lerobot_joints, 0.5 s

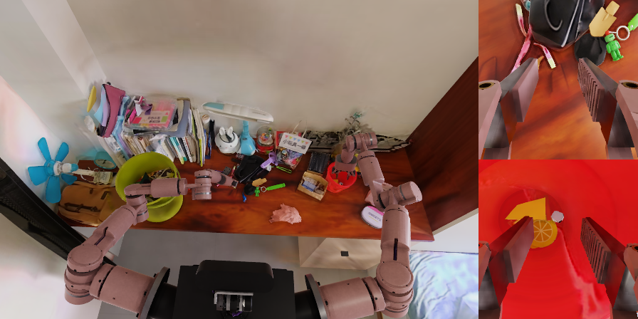R joints -24 58 54 -35 41 90 18, 576 -492 92, 8 -22 -97, -22 -95 20, 42. L joints -144 -89 159 -84 -29 76 -61, 507 53 132, 39 -27 -88, -46 -88 7, 36. Camera -101 -16 1301, 53 3 -85, 5 -100 0
{"right_j1.pos": -24.0, "right_j2.pos": 58.3, "right_j3.pos": 54.1, "right_j4.pos": -35.3, "right_j5.pos": 41.3, "right_j6.pos": 90.1, "right_j7.pos": 18.4, "right_grip.pos": 51, "left_j1.pos": -143.8, "left_j2.pos": -88.9, "left_j3.pos": 159.0, "left_j4.pos": -84.0, "left_j5.pos": -29.2, "left_j6.pos": 75.6, "left_j7.pos": -60.8, "left_grip.pos": 44}

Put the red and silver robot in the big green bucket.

{"right_j1.pos": -24.0, "right_j2.pos": 58.3, "right_j3.pos": 54.1, "right_j4.pos": -35.3, "right_j5.pos": 41.3, "right_j6.pos": 90.1, "right_j7.pos": 18.4, "right_grip.pos": 52, "left_j1.pos": -144.4, "left_j2.pos": -93.9, "left_j3.pos": 159.5, "left_j4.pos": -67.9, "left_j5.pos": -29.0, "left_j6.pos": 84.6, "left_j7.pos": -89.6, "left_grip.pos": 45}
